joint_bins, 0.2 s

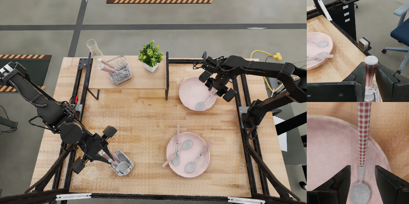R joints -36 85 49 -55 0 96, 137 -276 65, -1 1 -100, -69 -72 0, 28. L joints -39 64 49 -18 0 -1, -225 180 238, -53 -66 -53, -79 62 1, 11. Camera -271 9 910, 38 3 -92, 2 -100 -2

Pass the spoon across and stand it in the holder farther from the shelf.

128 133 118 143 128 128 87 128 133 113 146 128 128 0
